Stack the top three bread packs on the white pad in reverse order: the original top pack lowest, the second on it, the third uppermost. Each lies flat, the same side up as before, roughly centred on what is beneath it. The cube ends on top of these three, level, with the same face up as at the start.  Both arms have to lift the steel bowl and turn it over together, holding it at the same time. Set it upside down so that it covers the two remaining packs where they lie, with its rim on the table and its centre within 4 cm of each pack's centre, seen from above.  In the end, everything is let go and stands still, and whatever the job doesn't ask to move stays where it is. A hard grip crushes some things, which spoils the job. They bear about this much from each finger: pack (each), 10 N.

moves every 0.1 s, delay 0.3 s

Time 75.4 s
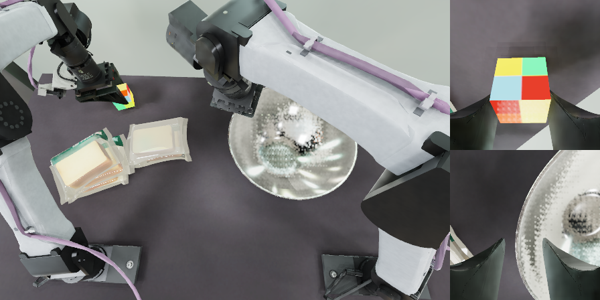C567 R506604322520587546593497464042 L421630349505600494476507597049

R569474502517462479513 L493449433505548501490
R574485502516462476509 L492457431504549501490
R574492499516461474514 L489464430503549501490
R571494497516460474510 L487469429503549501490
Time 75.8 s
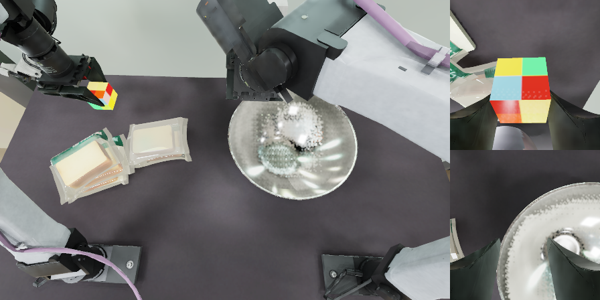C567 R515591325503573569600499497054 L419611334504600498515502599049

R565496495518460473514 L487479437503548501490
R558497495520459474509 L487486445502548502490
R547500493521459473513 L490495460502543502490
R539502492522459473509 L492500470502539502490
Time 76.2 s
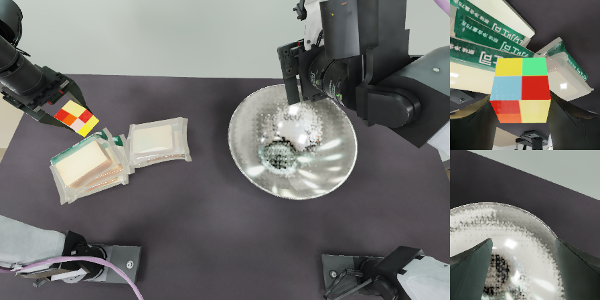C567 R542587327494556582594476524071 L416602312503600495557502582049

R529504490524459473505 L493504479503531502490
R523505488525459474500 L493506486504525502490
R515508483526459474500 L494508491504517503490
R510511480527459475500 L495510495504511503490
